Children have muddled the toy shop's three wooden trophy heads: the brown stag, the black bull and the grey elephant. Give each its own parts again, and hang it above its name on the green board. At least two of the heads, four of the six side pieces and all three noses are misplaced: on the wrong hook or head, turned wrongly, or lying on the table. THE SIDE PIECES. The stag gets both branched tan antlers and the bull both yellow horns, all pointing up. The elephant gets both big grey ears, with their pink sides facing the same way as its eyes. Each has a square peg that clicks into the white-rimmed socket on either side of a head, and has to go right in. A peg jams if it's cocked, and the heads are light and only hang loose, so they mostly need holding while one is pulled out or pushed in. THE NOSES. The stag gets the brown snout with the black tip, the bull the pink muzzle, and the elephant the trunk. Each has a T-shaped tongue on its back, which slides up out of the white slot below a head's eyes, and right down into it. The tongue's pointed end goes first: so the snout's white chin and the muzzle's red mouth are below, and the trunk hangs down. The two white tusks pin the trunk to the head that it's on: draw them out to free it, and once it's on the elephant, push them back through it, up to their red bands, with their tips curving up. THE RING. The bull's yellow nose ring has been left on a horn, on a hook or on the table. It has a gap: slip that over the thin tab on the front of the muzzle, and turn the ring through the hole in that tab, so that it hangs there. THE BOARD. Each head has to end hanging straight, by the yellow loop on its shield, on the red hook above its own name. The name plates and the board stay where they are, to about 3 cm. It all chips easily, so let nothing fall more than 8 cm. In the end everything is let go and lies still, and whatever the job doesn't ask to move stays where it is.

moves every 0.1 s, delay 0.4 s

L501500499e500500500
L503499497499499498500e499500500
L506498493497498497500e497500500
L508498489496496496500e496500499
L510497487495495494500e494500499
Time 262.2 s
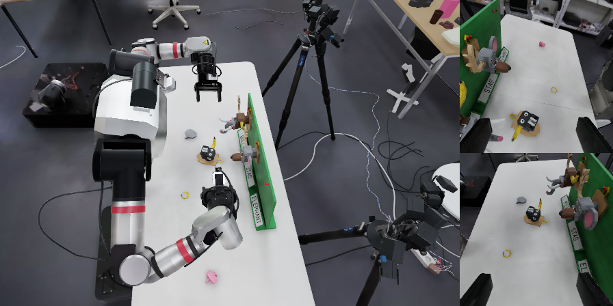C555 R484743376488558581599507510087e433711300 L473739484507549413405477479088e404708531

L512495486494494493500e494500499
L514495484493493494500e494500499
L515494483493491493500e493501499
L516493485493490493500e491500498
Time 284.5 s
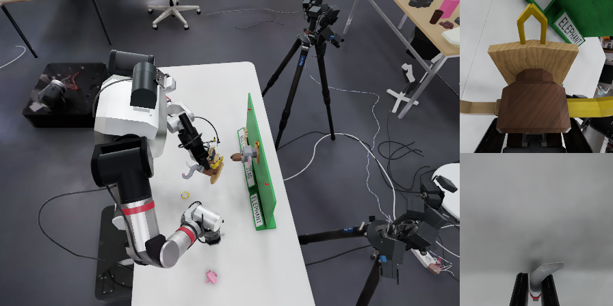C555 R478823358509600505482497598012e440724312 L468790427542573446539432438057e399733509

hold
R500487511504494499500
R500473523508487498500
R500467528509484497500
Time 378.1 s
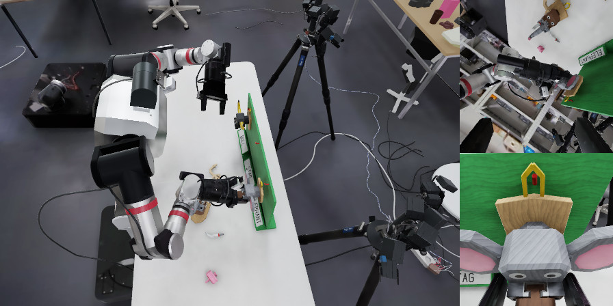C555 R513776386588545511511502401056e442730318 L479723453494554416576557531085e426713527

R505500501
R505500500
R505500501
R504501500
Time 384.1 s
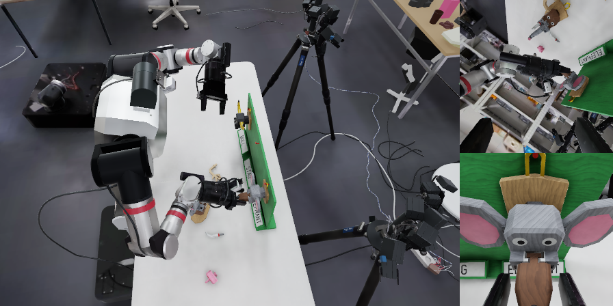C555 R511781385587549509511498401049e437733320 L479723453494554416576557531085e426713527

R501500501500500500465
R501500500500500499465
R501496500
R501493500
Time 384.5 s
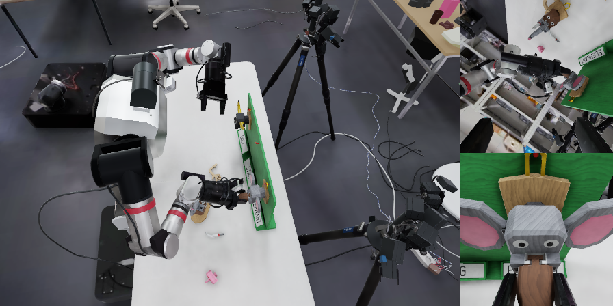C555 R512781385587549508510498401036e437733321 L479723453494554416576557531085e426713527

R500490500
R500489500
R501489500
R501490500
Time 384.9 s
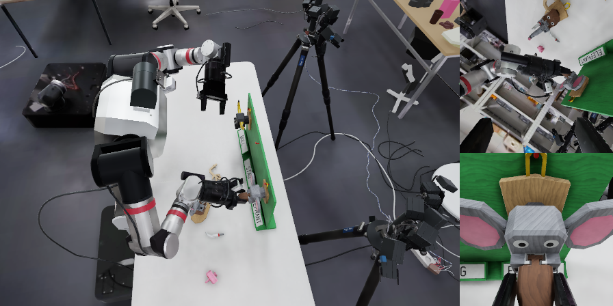C555 R512781385587548508511498401036e437733321 L479723453494554416576557531085e426713527

R500490500
R500489500
R501493500
R501498500
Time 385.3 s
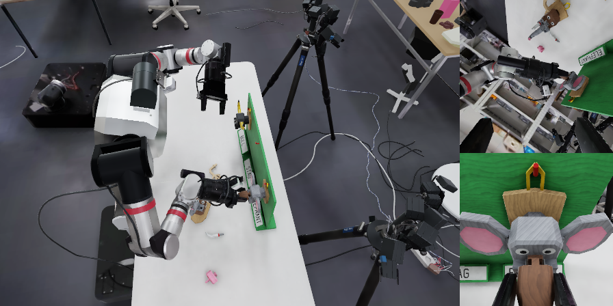C555 R512777385587548508511498401036e437732320 L479723453494554416576557531085e426713527

hold
hold
R495495499
R490491499
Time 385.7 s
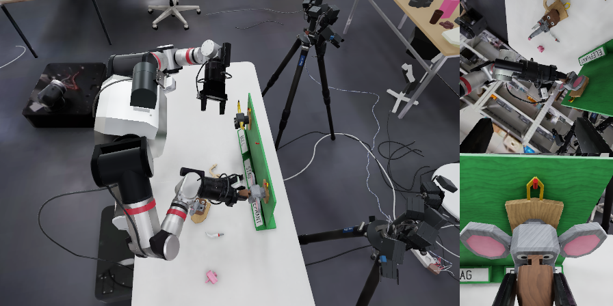C555 R512774385587548508511498401036e438732319 L479723453494554416576557531085e426713527

R491482499
R495474500
R498468500
R500466501
R500480501
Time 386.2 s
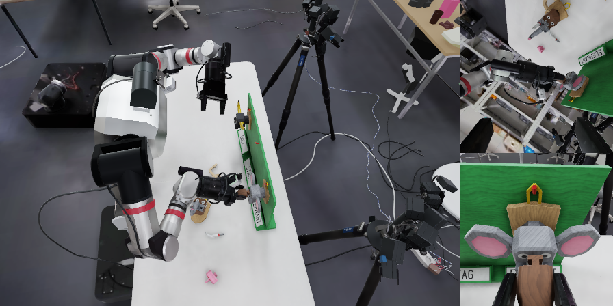C555 R510771385588548508510498401036e437731318 L479723453494554416576557531085e426713527

R500494501
hold
hold
R499503502501500502490e501500501
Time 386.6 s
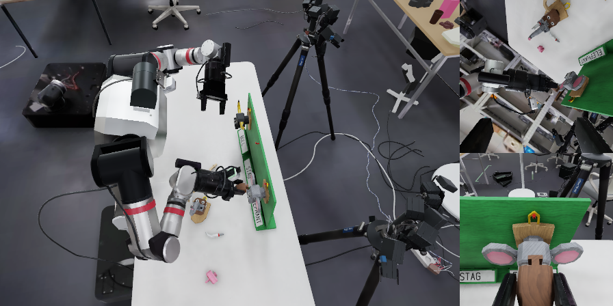C555 R509759385587548508510498401036e439729317 L479723453494554416576557531085e426713527

R497512509504499505490e503502504
R494523519508500508490e505506509
R489535530512500513490e507510515
R484543539515500517490e508511519
R478547545517502520490e510512524
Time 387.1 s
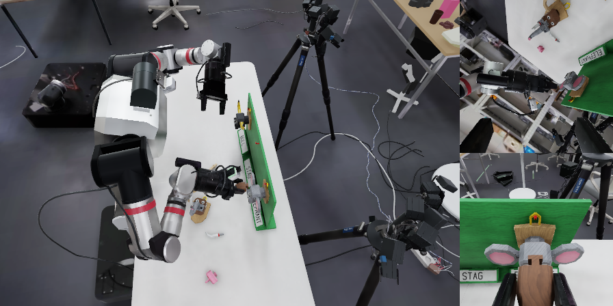C555 R508759386586550509511500401036e440730318 L479723453494554416576557531085e426713527

R471550551519503524490e512513528
R465550556519505527490e513512531
R459548558518507529490e514511535
R454544559517508531490e514509537
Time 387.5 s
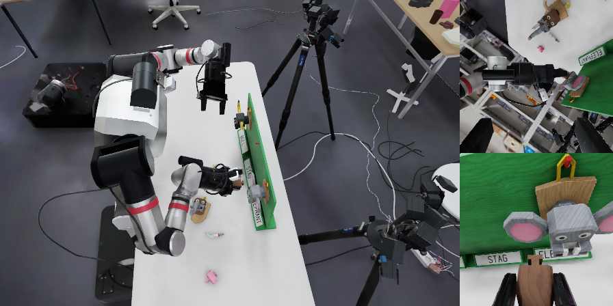C555 R503775399574564520507522403036e443733324 L479723453494554416576557531085e426713527

R450539556515510532490e514507538
R449532553512512532490e513504539
R449527549509513531490e512502540
R452521544506515530490e511500539
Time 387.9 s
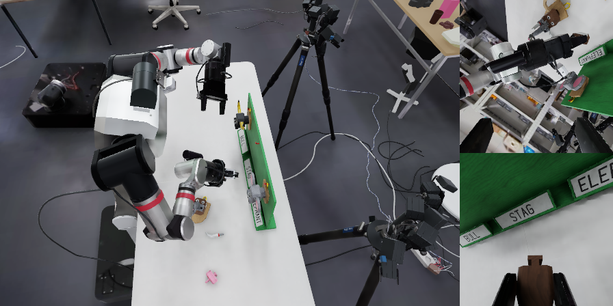C555 R487796423546581535483547414036e448738337 L479723453494554416576557531085e426713527

R456517538504515528490e509498538
R462513534502515525490e507496535
R468510528499515523490e506495533
R474506524498515520490e504494530
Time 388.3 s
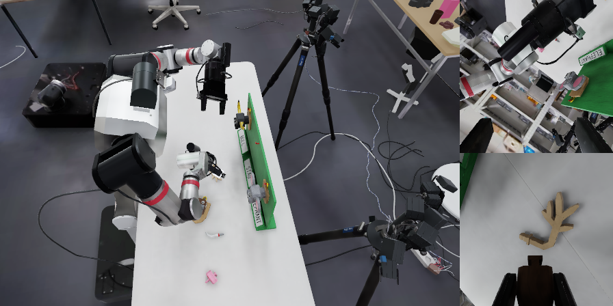C555 R465809445512588545443544430036e454740353 L479723453494554416576557531085e426713527

R480505520498513516490e503495525
R484504516498510512490e502495520
R489502511498508508490e501496515
R494501506499504504490e500498508
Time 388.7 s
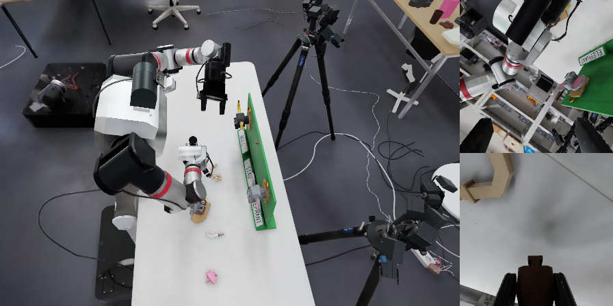C555 R450814459490588547416518448036e457738367 L479723453494554416576557531085e426713527

R498501502e500499503
hold
hold
hold
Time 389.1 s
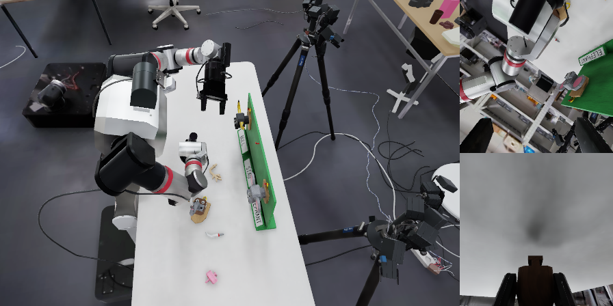C555 R444815465483586547408503461036e458736375 L479723453494554416576557531085e426713527

hold
R499504501
R499507501
R499505500
R499505499
R499507499
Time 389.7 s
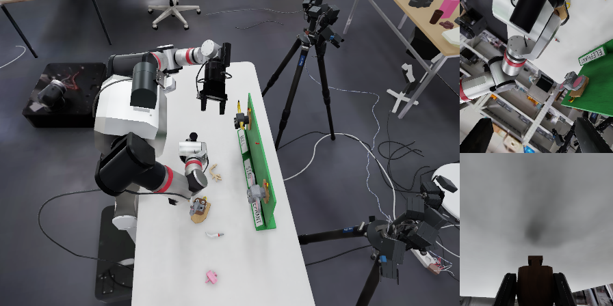C555 R444816465482586547408502461036e458736376 L479723453494554416576557531085e426713527

R498507499
R498505500
R498504500
R499502499500500501514
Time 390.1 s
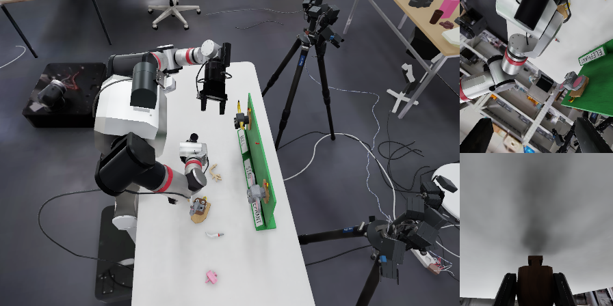C555 R444818465482586547408503461036e457736377 L479723453494554416576557531085e426713527

R499501499500500501512
R499501499500500500509
hold
hold
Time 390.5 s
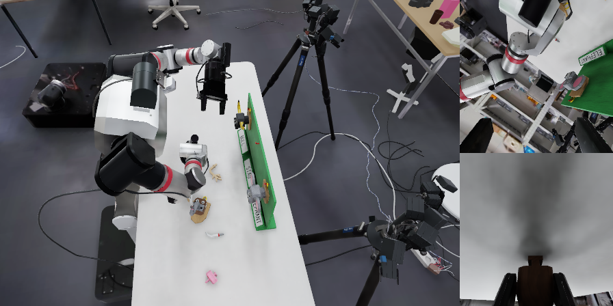C555 R444820466482586547408502461036e456737378 L479723453494554416576557531085e426713527

hold
R502492495
R504483491
R504488495e512495492
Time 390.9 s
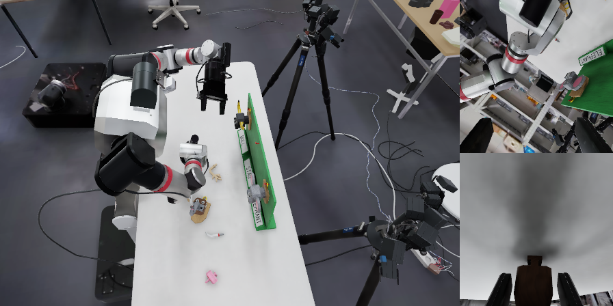C555 R444820465482586547408502461046e456737377 L479723453494554416576557531085e426713527

R503495500e507496500
hold
hold
hold
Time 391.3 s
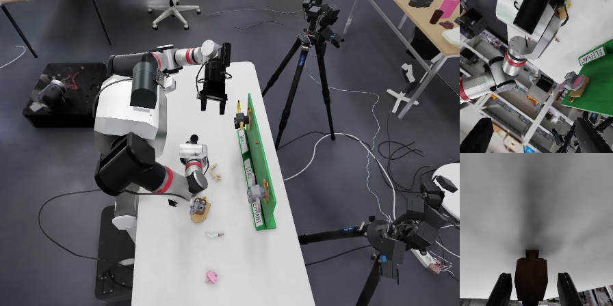C555 R444817463482586547408501462046e458736374 L479723453494554416576557531085e426713527

R507501495498498498500e504497499
R523503481494492494500e515491497
R543503464490485489500e527482493
R558498455487481487500e534474491
R559491455487481488500e534471492
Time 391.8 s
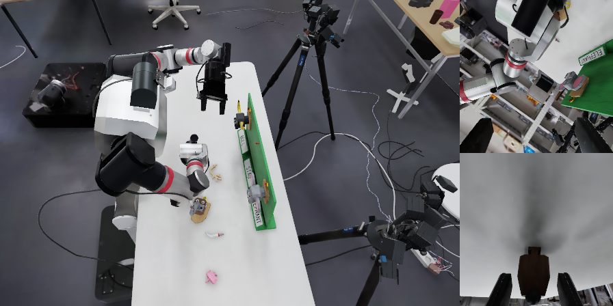C555 R445816463482586547408502461046e461735373 L479723453494554416576557531085e426713527

R551487462489484491500e528473493
R532490476493490494500e517482496
R513495492497497498500e507492499
hold
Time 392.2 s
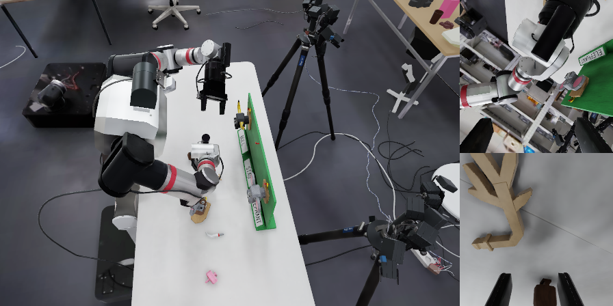C555 R463816447487595529420507440046e471728371 L479723453494554416576557531085e426713527

hold
hold
hold
hold
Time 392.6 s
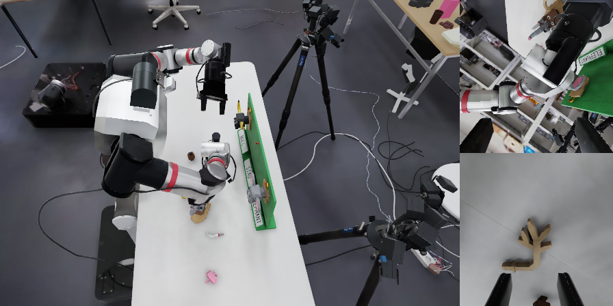C555 R474813438490598519428506431046e477721369 L479723453494554416576557531085e426713527

hold
R498506501500500501480
R496511502499501502480
R495513501499501502488
R496514501
R496515501
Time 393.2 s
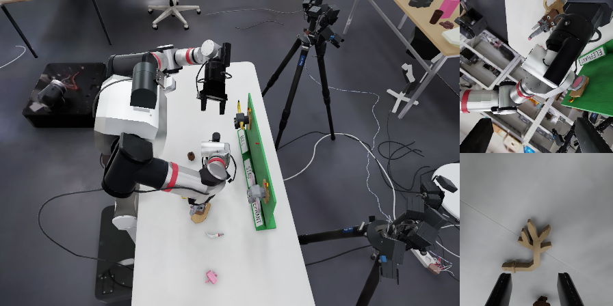C555 R475813438490598519428506430042e477721370 L479723453494554416576557531085e426713527

R496514501
R497514501
R497515501
R496510500
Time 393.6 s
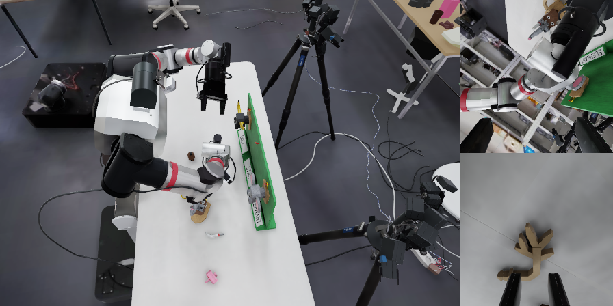C555 R474818439489598518428504431026e475723373 L479723453494554416576557531085e426713527

R497506499
R498503500500501500474
R498502500500501500474
R498501499500500500488
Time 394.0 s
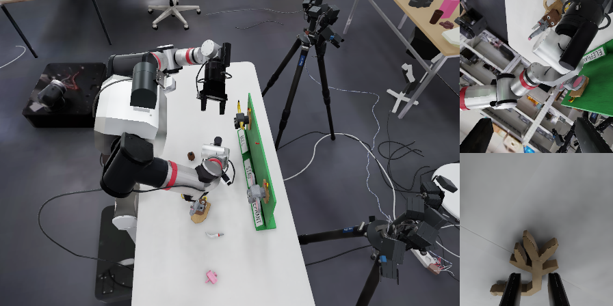C555 R473823440488598518428504431026e472726376 L479723453494554416576557531085e426713527

R498501499500500501492
R498501499500500501492
R499501499500500500491
R499495499
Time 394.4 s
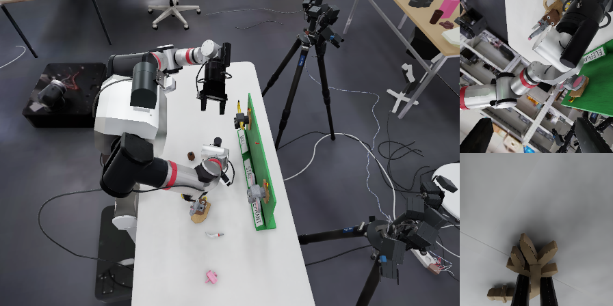C555 R473824440489598518427504431009e471726376 L479723453494554416576557531085e426713527

R499489499
R501473500
R501459501
R502472502
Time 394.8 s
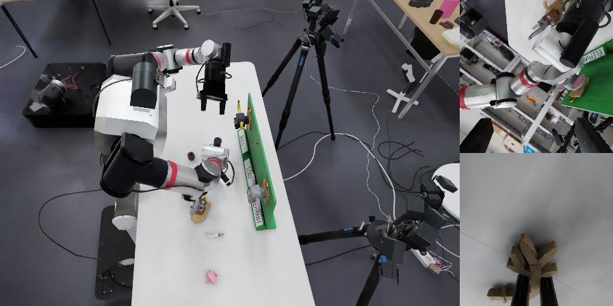C555 R472824440488598518427504431009e472726376 L479723453494554416576557531085e426713527

R502492501
hold
hold
hold
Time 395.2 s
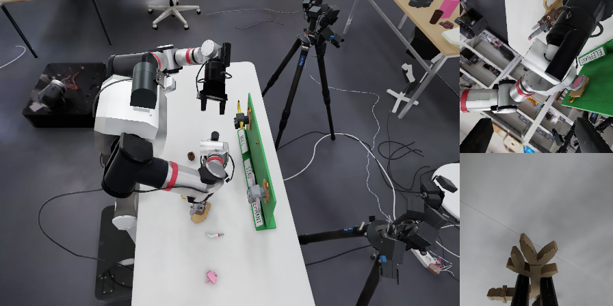C555 R472813440488598518427504431009e476722372 L479723453494554416576557531085e426713527

L503506500498496503500e496504499
L511524502493487512500e486512495
L517552508489475523500e473522490
L514581515488466532500e460527485
L500604522490462537500e451526481
L479617526493461538500e447521479
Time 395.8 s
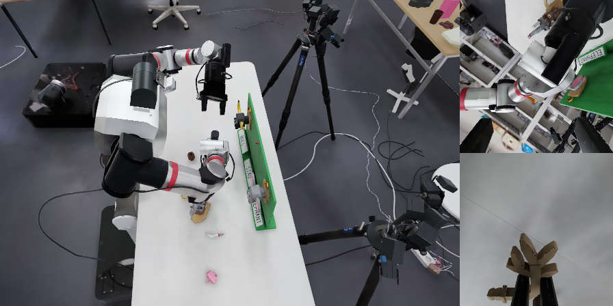C555 R472812440488598518427504431009e477721371 L481726453496551414572561533085e423715526

L460613525497465535500e449515478
L452593519499473529500e458509481
L464557510500484518500e474504487
L484522503500494507500e490501495
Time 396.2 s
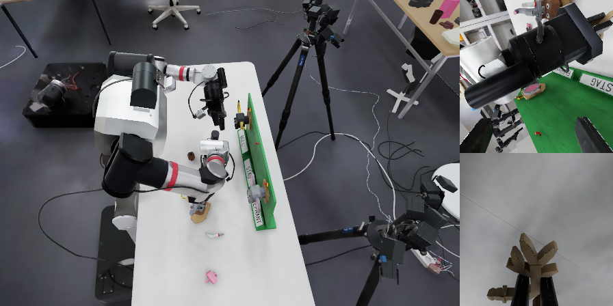C555 R472812440488598518428504431009e477721371 L485761461521542412515588545085e408724520

L498503501
L500500500
hold
hold
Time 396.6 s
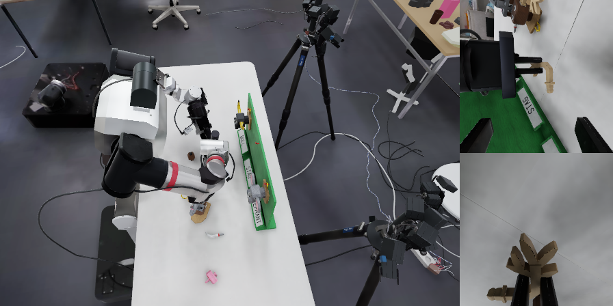C555 R472812440488598518428504431009e477721371 L470793468533550420470586541085e393728514

R494498506503507505491e498503497
R483491519509524516491e493510488
R477482532514541529491e487518479
R486474535516549535491e483521475
R501473528514546532491e483519475
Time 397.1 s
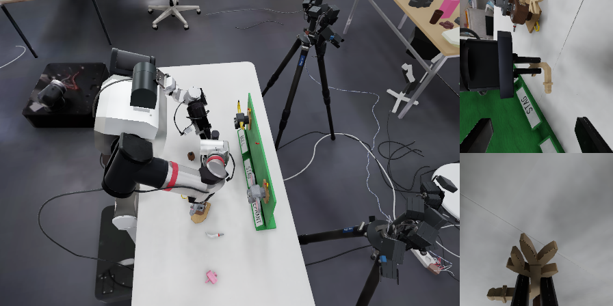C555 R472812441488597519426504433009e476722370 L470793468534550420469586541085e393728514

R506481516509530521491e487512483
R503493506504512509491e494505494
R500499501501502502491
hold
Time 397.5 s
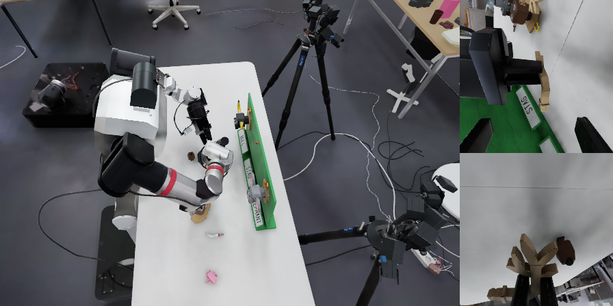C555 R467803453471581551404476484009e472727363 L470794468534550420469586541085e393728514

hold
hold
L501502497501500500460
L503503495502500501460
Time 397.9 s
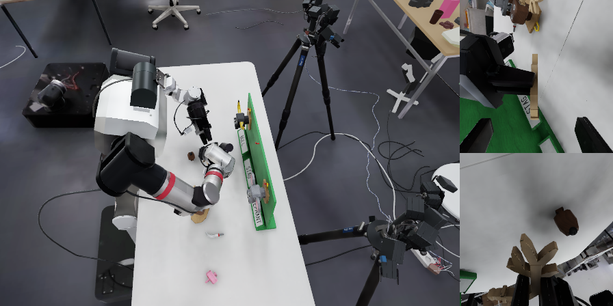C555 R468800456471574561407464499009e470730359 L469794468534550420469586541085e393728514

L504503493501501501460
L504503493501501500469
L503502496500500500481
L503501496500500500493
